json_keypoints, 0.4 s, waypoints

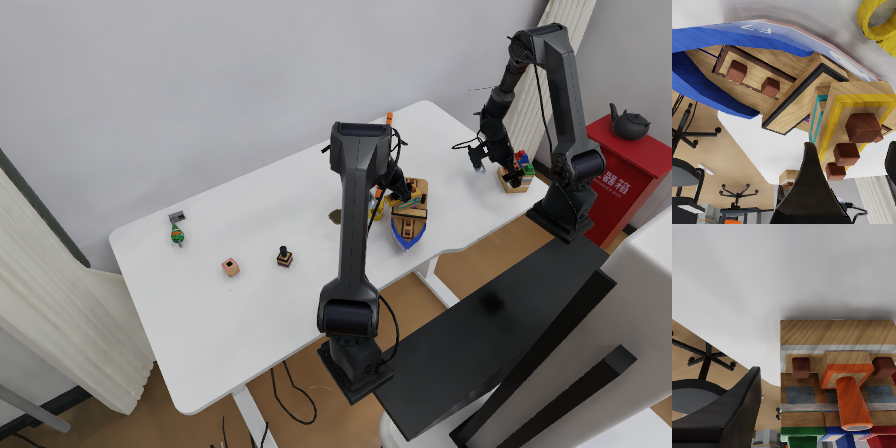R 223 -461 57, -25 -43 -87, 86 -50 0, 121. L 287 -78 136, -8 -49 -87, 98 -18 2, 52. Camera -257 508 932, 53 -37 -77, -57 -82 0
{"right": {"points": [253.2, -409.3, 160.4, 162.1, -425.8, 56.4, 283.9, -496.9, 56.7]}, "left": {"points": [296.4, -19.5, 239.9, 322.3, -85.0, 136.4, 251.9, -72.0, 135.2]}}

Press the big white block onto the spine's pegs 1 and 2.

{"right": {"points": [240.3, -425.4, 128.6, 148.7, -440.8, 24.7, 270.5, -513.6, 25.0]}, "left": {"points": [296.4, -19.6, 239.9, 322.4, -85.1, 136.4, 251.8, -72.1, 135.3]}}
